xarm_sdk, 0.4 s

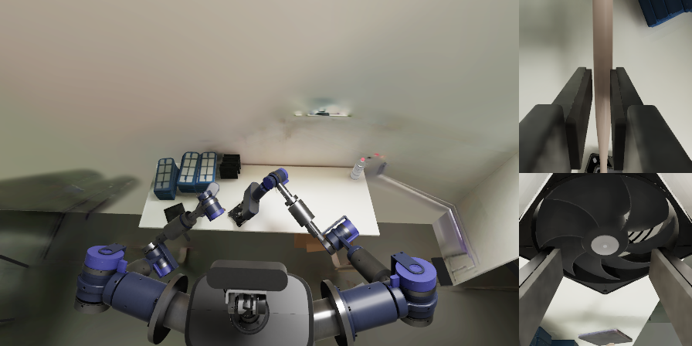R 466 102 52, -1 45 -90, -100 0 1, 49. L 491 254 96, 39 15 -91, 86 -42 30, 10. Camera -150 -33 1322, 56 3 -83, 4 -100 -1
right.set_servo_cartesian([466.3, 101.7, 52.5, 179.3, 26.4, -90.6])
right.set_gripper_position(466)
left.set_servo_cartesian([490.9, 253.6, 96.5, 161.7, -16.8, 69.5])
left.set_gripper_position(93)

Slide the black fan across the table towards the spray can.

right.set_servo_cartesian([467.1, 125.6, 54.2, 179.3, 24.4, -90.6])
right.set_gripper_position(615)
left.set_servo_cartesian([486.6, 263.1, 103.2, 162.0, -16.6, 69.5])
left.set_gripper_position(0)
